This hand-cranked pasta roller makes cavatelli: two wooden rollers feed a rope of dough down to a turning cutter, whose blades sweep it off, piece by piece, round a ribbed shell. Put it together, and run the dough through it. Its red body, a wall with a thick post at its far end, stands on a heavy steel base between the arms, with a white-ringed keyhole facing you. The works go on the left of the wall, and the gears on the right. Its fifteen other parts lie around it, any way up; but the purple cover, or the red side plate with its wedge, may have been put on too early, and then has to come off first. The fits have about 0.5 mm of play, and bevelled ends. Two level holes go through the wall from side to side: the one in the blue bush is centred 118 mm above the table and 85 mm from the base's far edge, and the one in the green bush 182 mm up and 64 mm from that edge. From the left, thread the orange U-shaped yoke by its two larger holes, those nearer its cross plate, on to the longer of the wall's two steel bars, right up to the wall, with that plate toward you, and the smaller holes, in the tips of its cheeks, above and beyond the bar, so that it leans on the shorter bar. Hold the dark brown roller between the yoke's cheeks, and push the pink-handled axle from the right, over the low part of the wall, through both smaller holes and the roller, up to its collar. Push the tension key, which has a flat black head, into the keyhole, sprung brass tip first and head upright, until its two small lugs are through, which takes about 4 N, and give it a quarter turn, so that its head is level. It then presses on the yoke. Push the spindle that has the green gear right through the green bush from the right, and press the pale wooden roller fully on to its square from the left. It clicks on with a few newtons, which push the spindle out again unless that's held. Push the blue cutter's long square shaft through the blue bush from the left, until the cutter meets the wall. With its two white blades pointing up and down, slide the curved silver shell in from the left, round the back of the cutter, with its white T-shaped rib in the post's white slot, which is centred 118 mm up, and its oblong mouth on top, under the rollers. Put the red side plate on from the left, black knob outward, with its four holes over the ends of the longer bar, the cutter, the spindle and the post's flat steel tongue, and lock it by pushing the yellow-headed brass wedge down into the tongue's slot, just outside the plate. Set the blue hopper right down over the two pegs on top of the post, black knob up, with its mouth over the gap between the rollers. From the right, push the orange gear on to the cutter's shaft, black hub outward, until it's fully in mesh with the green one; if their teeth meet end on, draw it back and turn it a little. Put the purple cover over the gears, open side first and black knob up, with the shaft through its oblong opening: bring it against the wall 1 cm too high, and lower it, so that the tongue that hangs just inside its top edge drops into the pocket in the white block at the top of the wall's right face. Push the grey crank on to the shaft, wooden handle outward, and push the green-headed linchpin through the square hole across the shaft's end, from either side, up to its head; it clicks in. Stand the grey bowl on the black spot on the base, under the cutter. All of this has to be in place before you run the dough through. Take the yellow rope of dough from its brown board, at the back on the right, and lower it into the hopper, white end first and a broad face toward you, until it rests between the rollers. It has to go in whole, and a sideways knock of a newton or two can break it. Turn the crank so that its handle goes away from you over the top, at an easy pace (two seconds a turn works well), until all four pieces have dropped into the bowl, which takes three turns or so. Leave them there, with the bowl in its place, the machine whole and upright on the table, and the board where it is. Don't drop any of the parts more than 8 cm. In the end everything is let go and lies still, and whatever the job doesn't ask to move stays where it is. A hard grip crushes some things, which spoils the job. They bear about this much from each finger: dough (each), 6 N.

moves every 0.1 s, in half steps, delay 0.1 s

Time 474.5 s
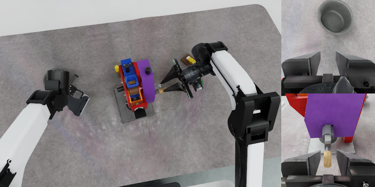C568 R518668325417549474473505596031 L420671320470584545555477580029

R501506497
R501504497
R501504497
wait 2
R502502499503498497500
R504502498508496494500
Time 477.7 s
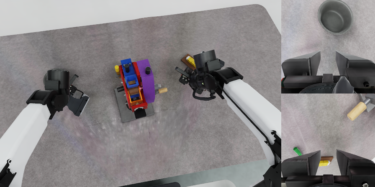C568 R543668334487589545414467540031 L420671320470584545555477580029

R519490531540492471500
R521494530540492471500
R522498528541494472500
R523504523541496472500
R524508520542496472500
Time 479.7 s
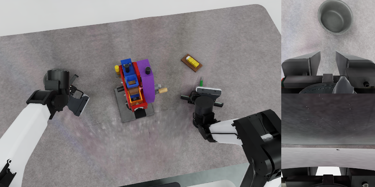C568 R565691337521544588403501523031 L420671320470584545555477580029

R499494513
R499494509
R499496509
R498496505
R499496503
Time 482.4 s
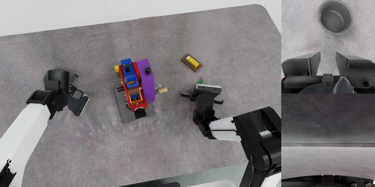C568 R566691340520542588402500522011 L420671320470584545555477580029

hold
R500492500
R498484501
R493464499501498502490
R487452495
R464440480504492505490
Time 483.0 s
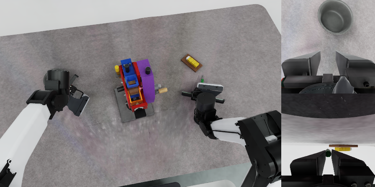C568 R565686340520542589402500522011 L420671320470584545555477580029

R446438468505488507490
R431434455506484510490
R425434444508482514490
R426436436509482516490
R429436432509482516490
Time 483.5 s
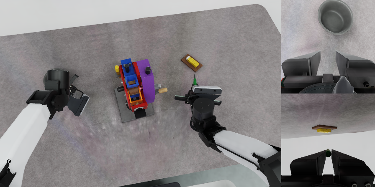C568 R550670330506537593401492510011 L420671320470584545555477580029

R434436425509482516490
R437436422510482518490
R444438417508480520490
R448438416509480522490
R453438413508480525490
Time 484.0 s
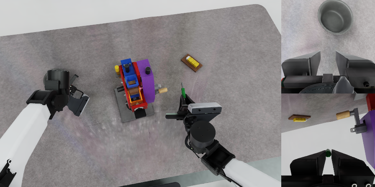C568 R534653311485528595403477491011 L420671320470584545555477580029

R459436411507482527490
R465434411508482529490
R470432413507482532490
R478428416505482533490
R483426416506482534490
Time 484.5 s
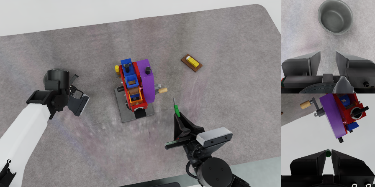C568 R525636289464514592415456473011 L420671320470584545555477580029

R487420421504484535490
R493416425502484536490
R501414430498484538490
R507414432496484536490
R512412434494482537490
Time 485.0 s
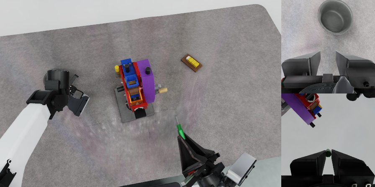C568 R522615270448497586438433460011 L420671320470584545555477580029

R517412437493482535490
R523420445490484532490
R527426454488484529490
R522448469491488519490
R516466480494490511490
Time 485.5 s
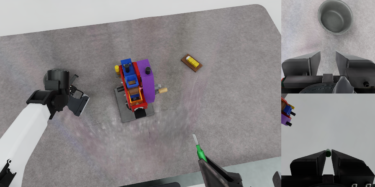C568 R526595257439487579465415460011 L420671320470584545555477580029

R509486490497494503490
R504496494
hold
hold
hold
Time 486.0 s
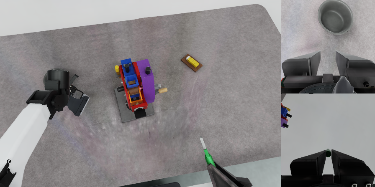C568 R528592255438487577470413461011 L420671320470584545555477580029

R498514501503498497490
R496530502504498494490
R489550505504498490490
R484562509506498489490
R484558509505498491490
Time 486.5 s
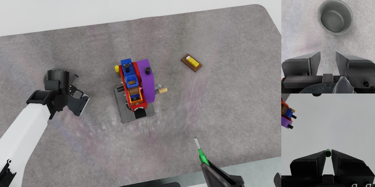C568 R527600256437489577465416459011 L420671320470584545555477580029

R484554513503500497490
R482556518
R476562521500500500490
R483534511
R485530517498500505490
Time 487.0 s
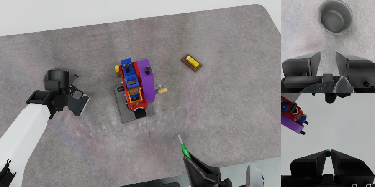C568 R523616261438491578459419458011 L420671320470584545555477580029

R486540530497502508490
R480556536496502506490
R487528521497500508490
R491522525496500512490
R495532541494502516490
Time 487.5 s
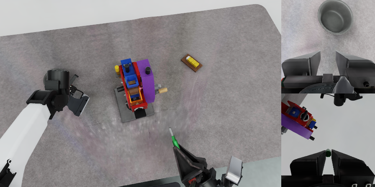C568 R520627268441492581460416463011 L420671320470584545555477580029

R492548549492502516490
R494520526495498515490
R497514529494498518490
R499526546491500521490
R501540554487500521490
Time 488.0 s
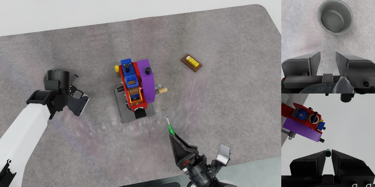C568 R519637278444493583465411469012 L420671320470584545555477580029

R501530554487496525490
R501528556485494528490
R500528552487494527490
R497530549485494526490
R495528550483492527490
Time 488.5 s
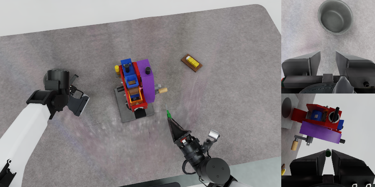C568 R520650292445499584478404484012 L420671320470584545555477580029

R493528546484492524490
R493528542485492521490
R494526537488494518490
R495522530489494515490
R497516523492496512490
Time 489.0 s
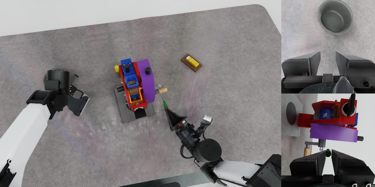C568 R519659303442503582492400498012 L420671320470584545555477580029

R495510519495496509490
R496508517496496506490
R498504516498498505490
R497504514
R496504512500498504490
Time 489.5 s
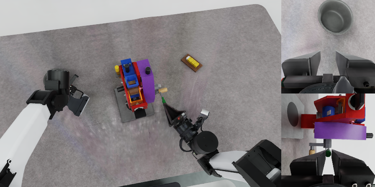C568 R519662308441504580497400503012 L420671320470584545555477580029

R497502508
R497498508
R496496510
R499498507
hold
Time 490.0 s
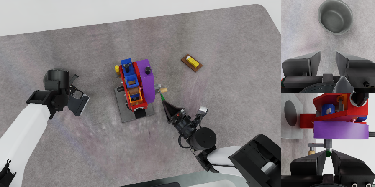C568 R518663310440503580499400503012 L420671320470584545555477580029

hold
hold
hold
hold
hold
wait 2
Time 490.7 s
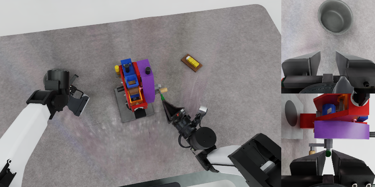C568 R518663311440503580499400503012 L420671320470584545555477580029

hold
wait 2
R498500505
R498500510
R497500514
R497502514
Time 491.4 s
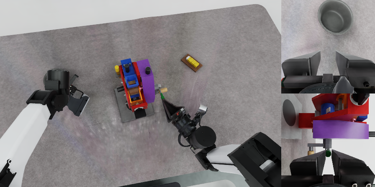C568 R518662312440502580499400502012 L420671320470584545555477580029

R496504512
R496504510
R498500505
hold
hold
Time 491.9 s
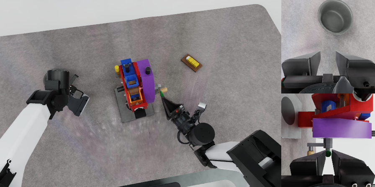C568 R517663314440503580499400503012 L420671320470584545555477580029

hold
R498500505
R498500510
R497500514500502500490
R498500516
R498500512
R498500512
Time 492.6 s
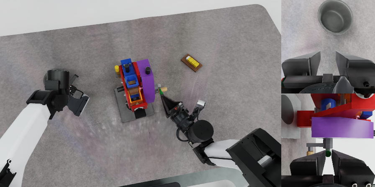C568 R517663316440503580499400503012 L420671320470584545555477580029

R499498513
R498500512
R500500511
R500498506
R500498504
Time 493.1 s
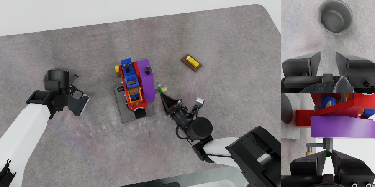C568 R516663318440503580499400503012 L420671320470584545555477580029

R500500504
R502500506
R502498506
R500498504
R500498504
R502500506
R502500506
R502498504
R502500504
R502500504
R502498504
R503498507
R502498510500504500490
R504498509
R504498509
R504498509
R504498509
R503498507
R504498509
R504498509
R504498509
R503498507
R504498509
R504498509
R503498507
R503498507
R505502507
R506508504
R505510502500502500490
R506514500
R506512500
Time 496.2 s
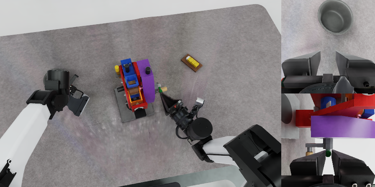C568 R516663318440501580500400502012 L420671320470584545555477580029

R506512500
R506510500
R506510500
R506512500
R506512500
R506510500
R504508500
R504508500
R504508500
R504506500
R503506501
R503506501
R503506503
R503506501
R503504501
R503506501
R503506503
R503504501
R503504501
R503504501
R503504501
R503504501
R503502503
R503502501
R501500502
R499496503
R496494502
